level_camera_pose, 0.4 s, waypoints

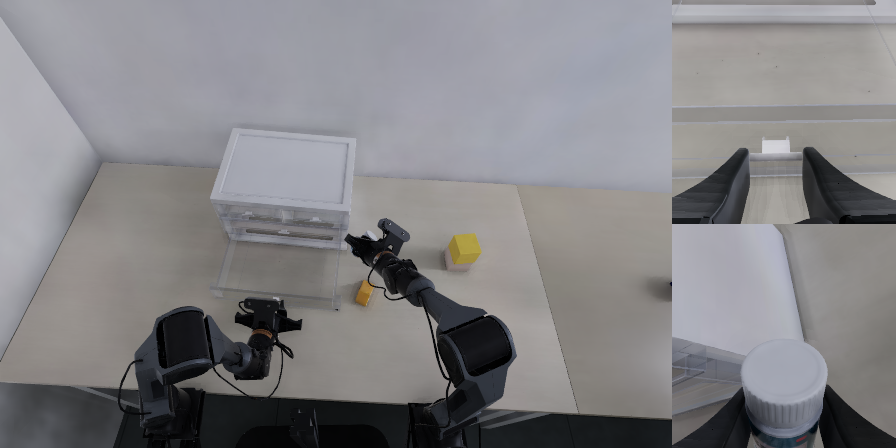R 94 886 497, -27 65 71, 80 56 -22, 36. L -135 977 366, 8 56 82, 99 1 -10, 29. Camera 1016, 2 84 53, 100 -3 0
R524722374473565571580556478036 L466744341508556582599501490029

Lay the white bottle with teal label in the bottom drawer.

R514721367471581551556558440025 L466744341508556582599501490018
